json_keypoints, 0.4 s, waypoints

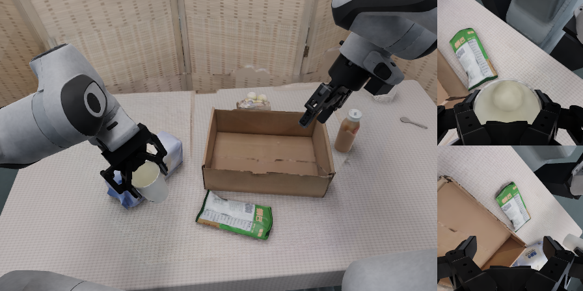R 389 -185 301, -18 46 -87, -56 68 48, 85. L 305 191 232, -18 -33 -93, -65 74 -14, 67. Camera -112 44 825, 65 -2 -76, -7 -100 -3
{"right": {"points": [410.8, -240.3, 405.4, 418.6, -220.3, 276.2, 360.3, -148.9, 326.3]}, "left": {"points": [326.3, 230.3, 342.9, 276.9, 223.0, 225.5, 333.7, 158.1, 237.9]}}

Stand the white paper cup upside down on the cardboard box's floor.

{"right": {"points": [430.6, -239.8, 376.3, 420.7, -193.3, 254.2, 412.0, -119.4, 328.2]}, "left": {"points": [369.4, 214.8, 322.9, 322.0, 141.2, 229.9, 400.6, 112.3, 253.4]}}
